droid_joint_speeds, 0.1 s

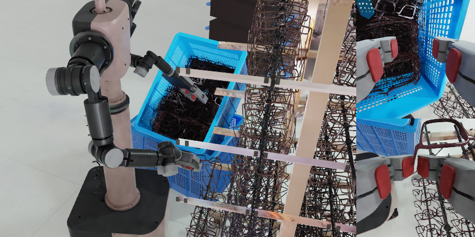R joints -83 77 -134 68 -128 36 -63, 382 -83 567, 24 60 -77, 95 -31 5, 10. L joints -62 -101 148 -112 69 90 -95, 389 373 668, 57 31 -76, 70 -67 25, 74. Camera 448 -1503 1821, -8 82 -56, 100 10 0

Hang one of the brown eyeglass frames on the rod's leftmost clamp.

[-0.02, 0.11, 0.05, -0.25, 0.12, -0.11, -0.26, 0.91, -0.02, -0.03, -0.15, 0.46, 0.17, -0.16, -0.47, 0.31]
